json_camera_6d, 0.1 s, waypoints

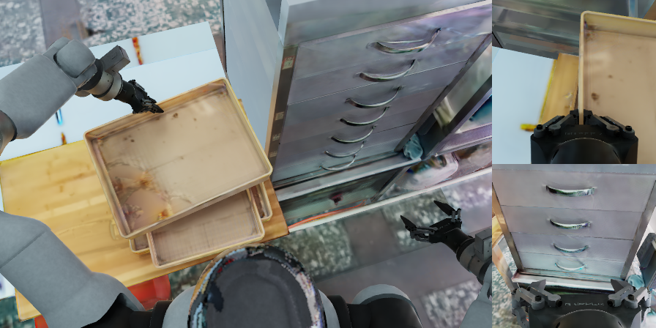R 455 117 1125, -34 -46 82, 92 -36 17, 102. L -229 -146 1136, 47 20 86, 43 80 -42, 7. Camera 1232, 1 -37 -93
{"right": {"position": [0.455, 0.117, 1.125], "rotation": [-0.216, -0.810, -0.546, 0.916, -0.362, 0.175], "gripper": 0.102}, "left": {"position": [-0.229, -0.146, 1.136], "rotation": [0.770, -0.571, -0.285, 0.434, 0.796, -0.422], "gripper": 0.007}}

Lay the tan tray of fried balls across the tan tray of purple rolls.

{"right": {"position": [0.455, 0.117, 1.125], "rotation": [-0.216, -0.810, -0.546, 0.916, -0.362, 0.175], "gripper": 0.102}, "left": {"position": [-0.210, -0.129, 1.140], "rotation": [0.761, -0.591, -0.269, 0.455, 0.781, -0.429], "gripper": 0.000}}
